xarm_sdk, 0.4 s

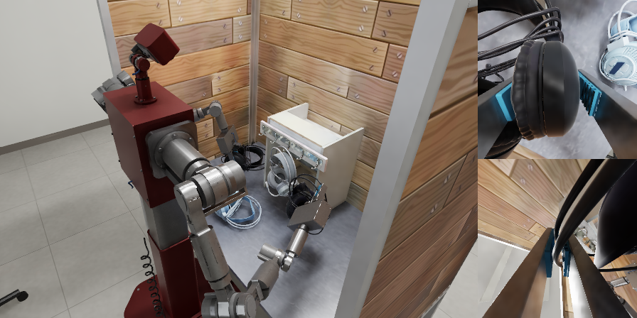R 453 -337 338, 87 39 29, -6 68 -73, 8. L 474 216 144, 17 -28 -94, -81 -58 3, 52. Camera -288 -869 1057, 48 67 -56, 81 -58 0
right.set_servo_cartesian([453.2, -337.5, 338.1, -68.3, 37.7, -52.2])
right.set_gripper_position(96)
left.set_servo_cartesian([473.7, 216.4, 144.0, 178.4, -19.3, -53.7])
left.set_gripper_position(597)

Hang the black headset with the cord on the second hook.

right.set_gripper_position(0)
left.set_servo_cartesian([441.6, 208.5, 144.0, 186.6, -39.4, -47.7])
left.set_gripper_position(127)
